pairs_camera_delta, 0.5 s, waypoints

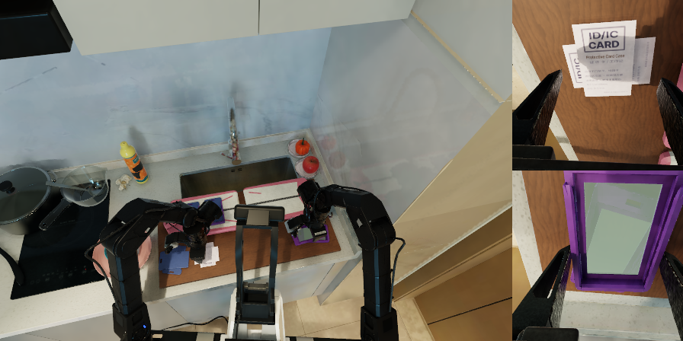R 203 217 1087, -2 57 82, -26 -80 55, 66. L -184 274 1033, -1 58 81, -4 -81 58, 71. Camera 1071, 1 -57 -82

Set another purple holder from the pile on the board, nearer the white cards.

R: position x=-136 y=+30 z=-27 rotation rx=-0.1 ry=+0.7 rz=+0.9 grip=-14 | L: position x=+0 y=-1 z=+0 rotation rx=+0.2 ry=-3.8 rz=-5.5 grip=-1
